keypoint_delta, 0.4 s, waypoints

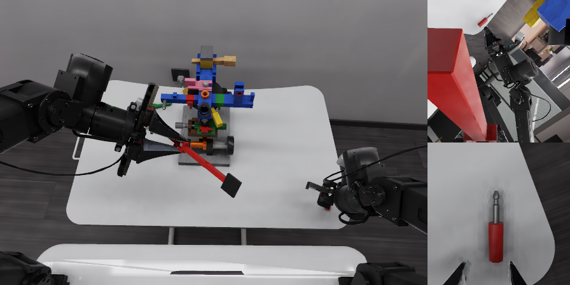R 309 651 198, 8 97 25, 92 3 -40, 31. L -50 446 241, 89 46 -6, 38 -66 65, 21. Camera 700, 3 88 48, 100 -3 0

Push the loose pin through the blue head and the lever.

R501501499502501502510499497 L500500500492514486508486513
